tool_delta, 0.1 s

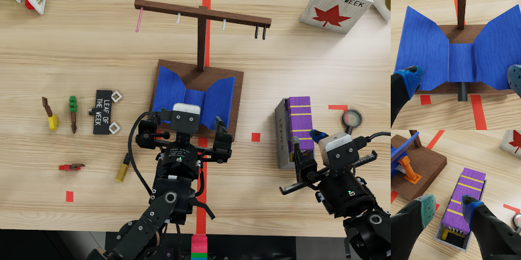R 192 661 134, -31 49 82, 93 -1 36, 26. L -10 700 180, 13 57 81, 99 0 -16, 93. Camera 822, 0 98 22, 100 0 0

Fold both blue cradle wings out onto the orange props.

R500500500500500500501 L494501505500500500502
